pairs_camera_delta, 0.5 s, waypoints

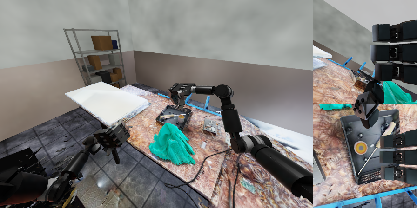R 160 14 768, 26 86 45, 11 44 -89, 33, tips -110 -66 130, -103 -104 131, -79 -123 130, -55 -140 122. L -166 160 655, 45 -38 81, 39 -73 -56, 1, tips -111 74 123, -86 83 112, -60 96 111, -38 115 105. Base. Camera 601, 0 -83 -55

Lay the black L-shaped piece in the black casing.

R: position x=-75 y=-14 z=-39 rotation rx=-23.1 ry=-5.2 rz=+20.2 grip=-1 thumb thumb_x=+0 thumb_y=+0 thumb_z=+0 index index_x=+0 index_y=+1 index_z=+0 middle middle_x=+0 middle_y=+1 middle_z=+0 ring ring_x=+0 ring_y=+0 ring_z=+0 | L: position x=+22 y=-44 z=-30 rotation rx=+6.9 ry=-1.2 rz=-1.6 grip=-1 thumb thumb_x=+0 thumb_y=-1 thumb_z=+1 index index_x=+0 index_y=+0 index_z=+0 middle middle_x=+0 middle_y=+0 middle_z=+0 ring ring_x=+0 ring_y=+0 ring_z=+0 | base forward=+0 left=+0 turn_left=+0.0
